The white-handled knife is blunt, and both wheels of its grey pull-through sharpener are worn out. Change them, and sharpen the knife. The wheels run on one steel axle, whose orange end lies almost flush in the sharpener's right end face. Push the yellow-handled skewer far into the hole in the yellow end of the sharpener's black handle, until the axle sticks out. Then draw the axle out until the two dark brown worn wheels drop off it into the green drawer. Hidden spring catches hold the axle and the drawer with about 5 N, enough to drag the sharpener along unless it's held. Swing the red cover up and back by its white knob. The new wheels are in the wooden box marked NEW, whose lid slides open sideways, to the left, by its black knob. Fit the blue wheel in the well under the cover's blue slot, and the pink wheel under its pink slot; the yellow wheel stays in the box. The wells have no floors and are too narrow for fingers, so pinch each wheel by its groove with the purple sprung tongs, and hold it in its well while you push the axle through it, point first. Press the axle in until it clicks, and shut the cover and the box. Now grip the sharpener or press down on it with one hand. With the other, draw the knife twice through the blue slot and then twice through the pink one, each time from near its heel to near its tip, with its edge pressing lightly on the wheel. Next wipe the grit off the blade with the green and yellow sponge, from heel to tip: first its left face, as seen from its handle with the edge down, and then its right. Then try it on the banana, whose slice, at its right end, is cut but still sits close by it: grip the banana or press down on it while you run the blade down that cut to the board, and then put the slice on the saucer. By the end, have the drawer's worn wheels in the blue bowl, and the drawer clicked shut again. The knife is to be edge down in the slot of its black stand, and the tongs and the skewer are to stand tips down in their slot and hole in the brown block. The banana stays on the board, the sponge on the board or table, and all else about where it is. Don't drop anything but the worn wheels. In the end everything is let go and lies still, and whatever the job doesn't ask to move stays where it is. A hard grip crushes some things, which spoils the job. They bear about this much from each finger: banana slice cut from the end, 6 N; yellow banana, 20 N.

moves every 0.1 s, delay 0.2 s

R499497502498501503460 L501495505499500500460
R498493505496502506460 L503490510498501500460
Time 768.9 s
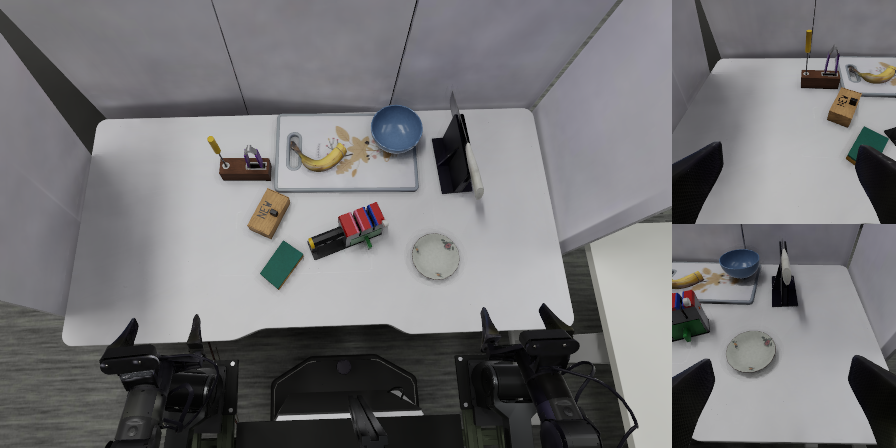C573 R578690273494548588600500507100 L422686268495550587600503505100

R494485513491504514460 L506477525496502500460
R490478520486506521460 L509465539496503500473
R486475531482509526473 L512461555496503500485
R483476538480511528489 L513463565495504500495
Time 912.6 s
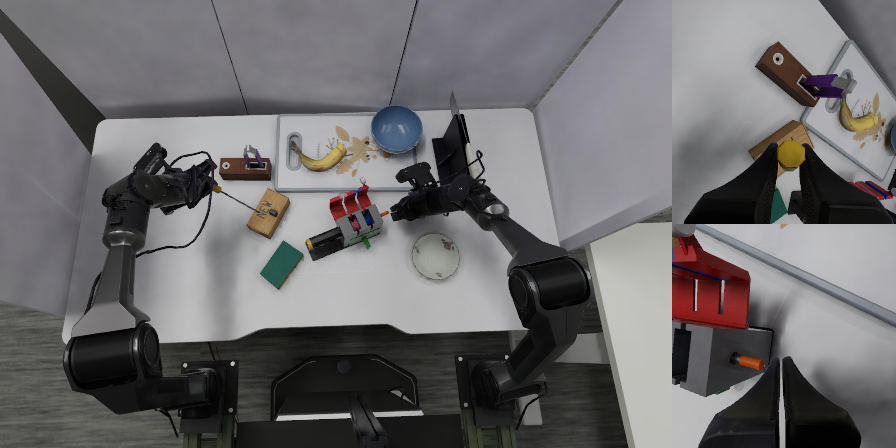C573 R532732335448584515578539549000 L430701344523585547581457539015

L493470554521521531490
L495472553520520530490
L498473552519520529490
L499485541516514522490
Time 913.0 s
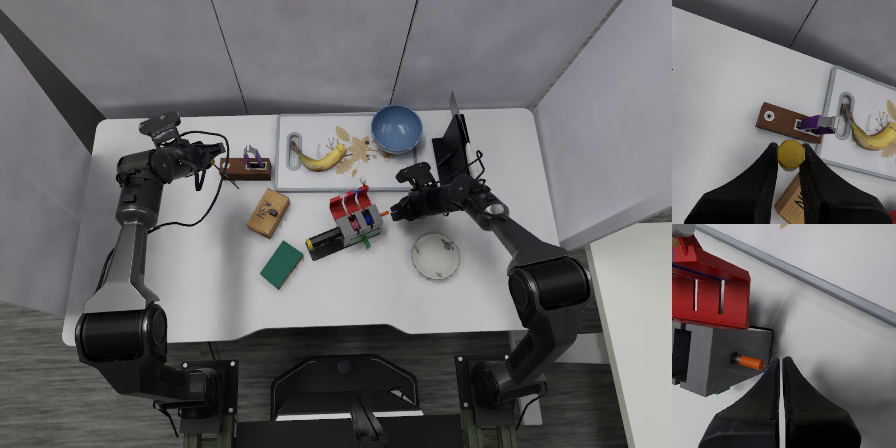C573 R532732335448584515578539549000 L428696357511583555597478514015

L499497530513510515490
L498505519509505508490
L498509513507502504490
L499504509506501502490
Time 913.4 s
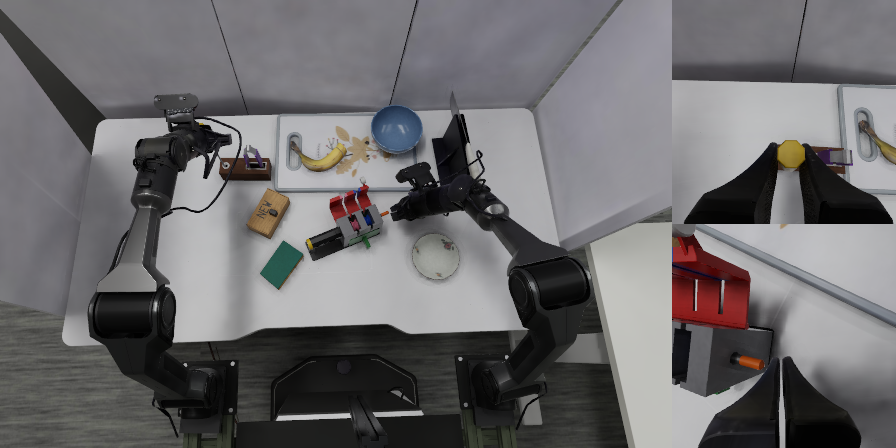C573 R532732335448584515578539549000 L427697367504579562600495499015

L499497508506500502490
L500491508506500502490
L500489507505500501490
L500490507505500501490
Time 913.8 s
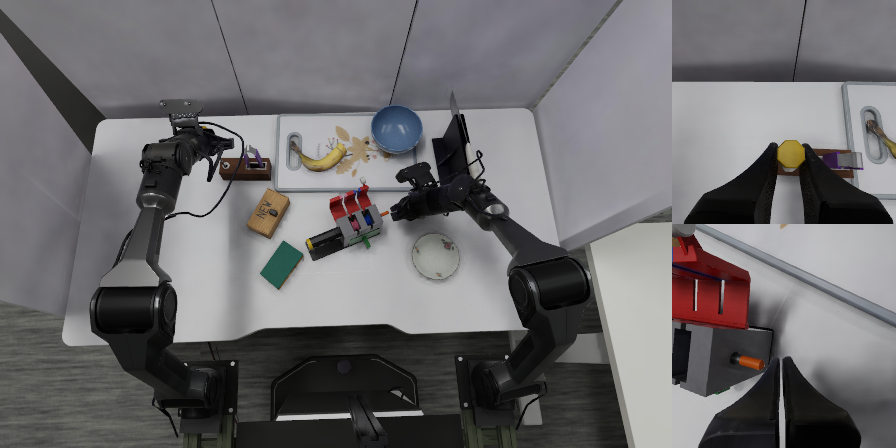C573 R532732335448584515578539549000 L427701367503578562600497498015

L499489507505500501490
L499489507505500501490
L499490507505500501490
L499490507505500501490
L499490507505500500490
L499489507505500500490
L499490507505500501490
L499490507505500501490
L499489507505500501490
L499490507505500500490
L499490507505500500490
L499490507505500501490
L499490507505500501490
L499489507505500500490
L499489507505500500490
L499490507505500501490
L499490507505499500490
L499490507505499500490
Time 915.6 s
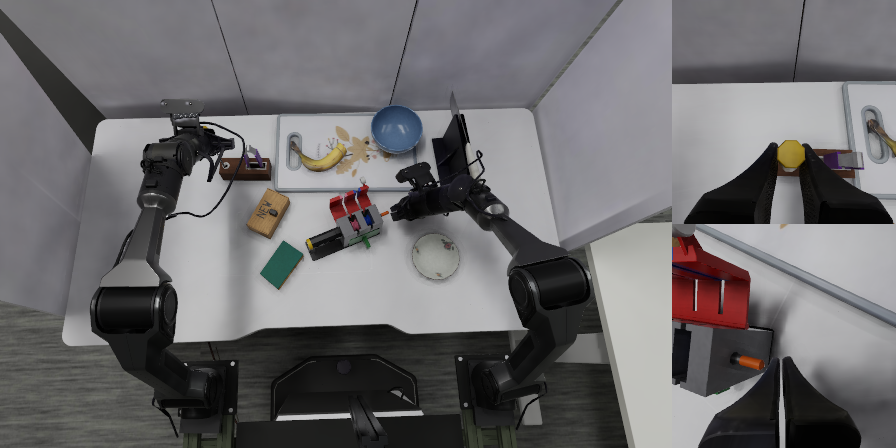C573 R532732335448584515578539549000 L427701367503578562600498498015

L499489507505500500490
L499490507505500500490
L499492508504500500490
L499495509503499500490
L499495509503499500490
L498495509503499500490
L498494509503500500490
L498494509503500500490
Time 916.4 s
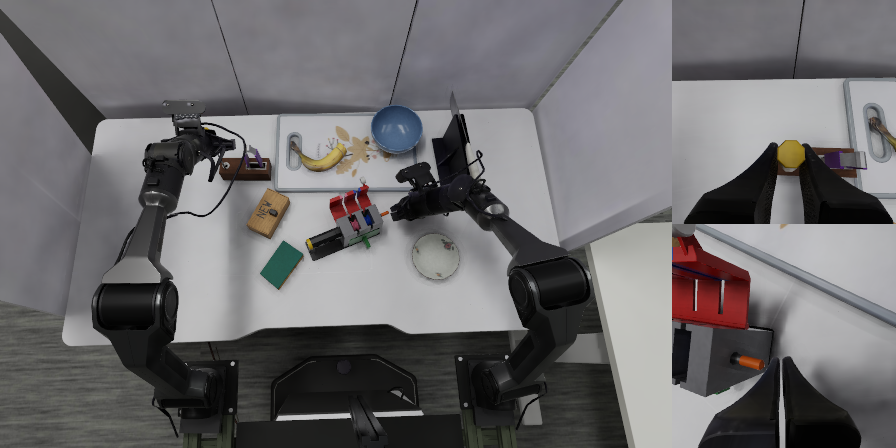C573 R532732335448584515578539549000 L428703368504580560600497498015

L498496509
L499499509502499500490
L499500509
L499503509
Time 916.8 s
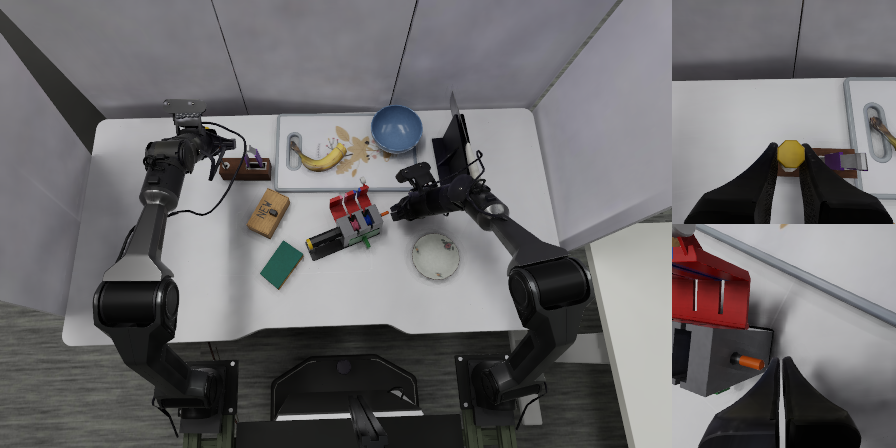C573 R532732335448584515578539549000 L428703368504580560600497497015

L498506508501499500490
L500500500500500500490
hold
hold
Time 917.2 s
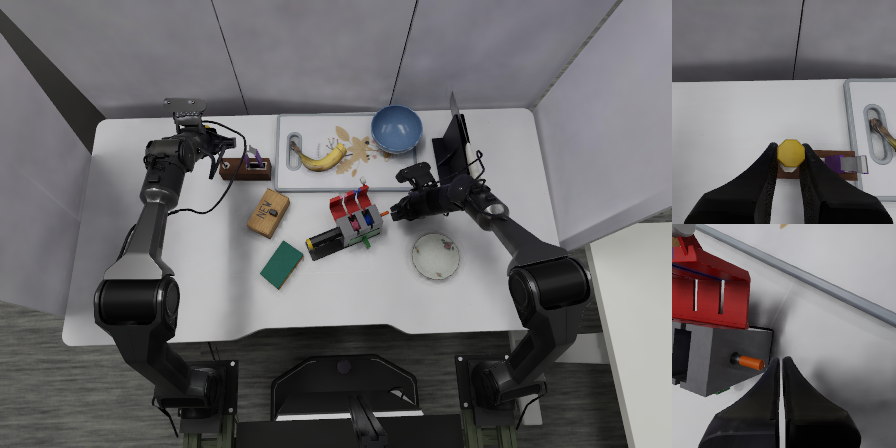C573 R532732335448584515578539549000 L428703369504580560600497497015

hold
L499498501
L499496501
L499495501502500500490
L499493502503499500490
L499493502505499500490
L498493503507499500490
L498493504508499500490
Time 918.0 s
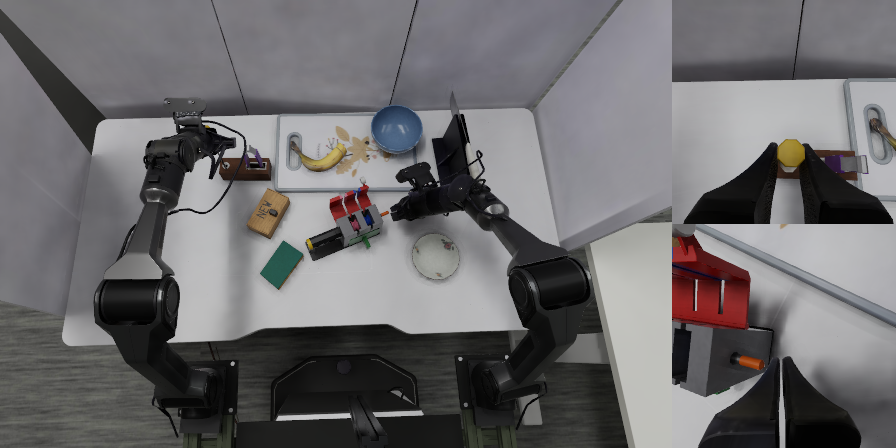C573 R532732335448584515578539549000 L428703369504580560600497497015

L498492506509499501490
L498492507507499501490
L499492507506500501490
L499492506505500501490
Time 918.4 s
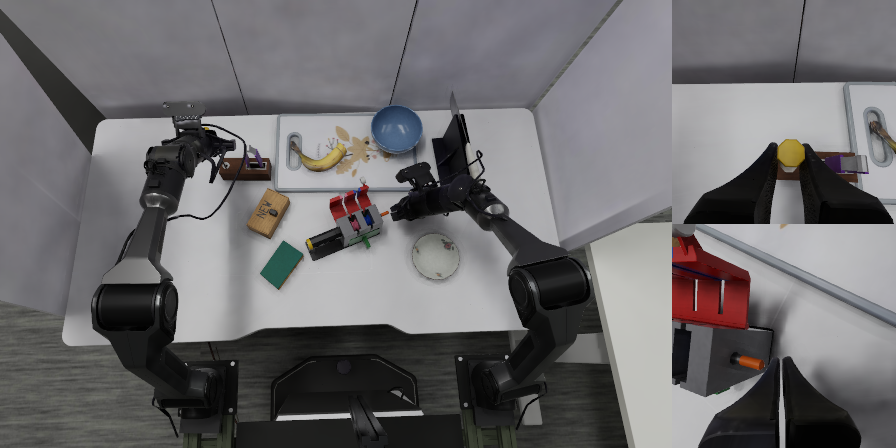C573 R532732335448584515578539549000 L427703368503577564600497498015

L499492505505500501490
L499492505504500501490
L499492505504500501490
L500491505504500501490
